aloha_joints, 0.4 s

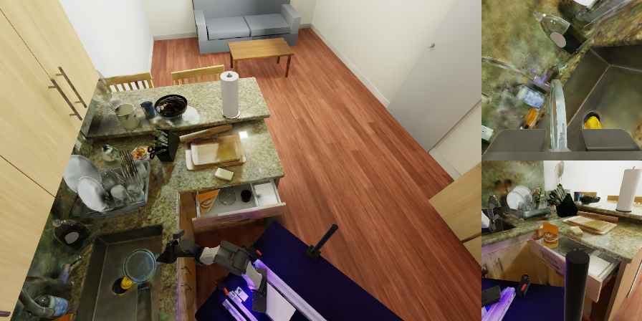R joints -17 112 54 51 -20 52, 520 -62 232, 99 6 -11, -6 -59 -81, 5. Camera 81 210 1426, 6 -62 -78, -100 -9 0
[-0.291, 1.949, 0.939, 0.887, -0.348, 0.901, 0.06]

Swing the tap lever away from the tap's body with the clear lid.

[-0.434, 1.840, 0.711, 0.997, -0.565, 1.285, 0.00]
